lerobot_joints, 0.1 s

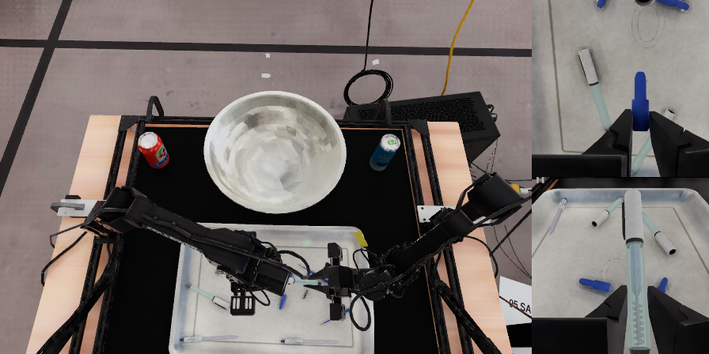R joints 36 98 29 40 34 15, -149 -89 72, 2 92 -40, 100 -1 3, 13. L joints -21 123 116 -80 -2 -22, -150 61 132, 2 -5 -100, -100 -1 -1, 11. Camera -307 12 1024, 43 1 -90, 2 -100 0
{"right_j1.pos": 35.9, "right_j2.pos": 98.2, "right_j3.pos": 29.3, "right_j4.pos": 39.7, "right_j5.pos": 33.6, "right_j6.pos": 15.5, "right_grip.pos": 17, "left_j1.pos": -21.2, "left_j2.pos": 123.3, "left_j3.pos": 116.3, "left_j4.pos": -80.3, "left_j5.pos": -1.7, "left_j6.pos": -21.9, "left_grip.pos": 13}

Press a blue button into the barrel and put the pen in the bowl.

{"right_j1.pos": 31.6, "right_j2.pos": 107.1, "right_j3.pos": 34.7, "right_j4.pos": 48.3, "right_j5.pos": 30.4, "right_j6.pos": 11.1, "right_grip.pos": 0, "left_j1.pos": -21.2, "left_j2.pos": 123.3, "left_j3.pos": 116.3, "left_j4.pos": -80.3, "left_j5.pos": -1.7, "left_j6.pos": -21.9, "left_grip.pos": 0}
